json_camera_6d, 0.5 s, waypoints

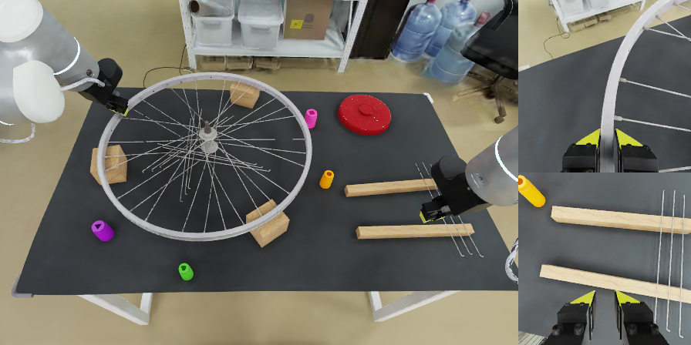R 391 102 681, -7 46 89, 97 -15 16, 21. L -404 -180 877, 9 27 96, 93 33 -18, 14. Camera 722, 4 -56 -83
{"right": {"position": [0.391, 0.102, 0.681], "rotation": [-0.211, -0.876, 0.435, 0.975, -0.154, 0.162], "gripper": 0.021}, "left": {"position": [-0.404, -0.180, 0.877], "rotation": [0.365, -0.906, 0.216, 0.926, 0.330, -0.183], "gripper": 0.014}}

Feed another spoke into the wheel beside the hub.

{"right": {"position": [0.453, 0.143, 0.685], "rotation": [-0.108, -0.878, 0.467, 0.993, -0.070, 0.099], "gripper": 0.026}, "left": {"position": [-0.404, -0.180, 0.877], "rotation": [0.364, -0.906, 0.216, 0.927, 0.329, -0.182], "gripper": 0.000}}
